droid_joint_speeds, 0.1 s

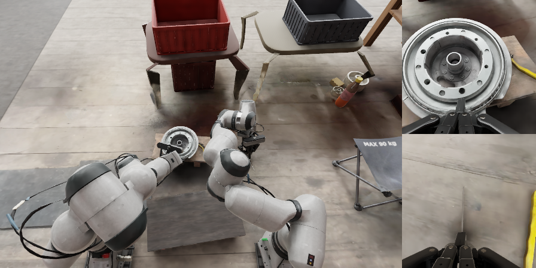R joints -110 -77 110 -104 60 90 138, 472 -312 15, -48 -14 -86, -27 96 0, 3. L joints 68 -27 -113 -165 2 212 -41, 401 106 137, 64 -21 -74, -30 -95 1, 0. Camera -137 -19 1177, 55 0 -84, 1 -100 1

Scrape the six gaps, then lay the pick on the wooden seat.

[0.05, 0.03, -0.11, -0.03, -0.03, -0.09, -0.02, 1.00, 0.00, 0.00, 0.00, 0.00, 0.00, 0.00, 0.00, 1.00]
